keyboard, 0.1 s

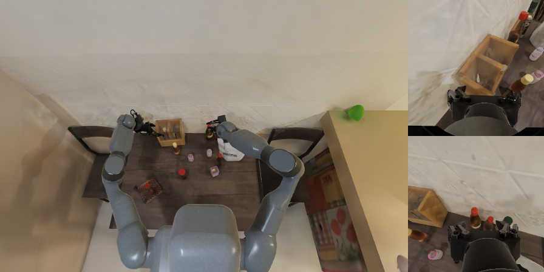R 52 1113 677, -17 81 57, 96 0 28, 80. L -350 1199 703, 45 83 33, 58 0 -82, 89. Camera 1394, -2 88 48, 100 2 0

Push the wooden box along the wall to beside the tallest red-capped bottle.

L> d8 w1 e1
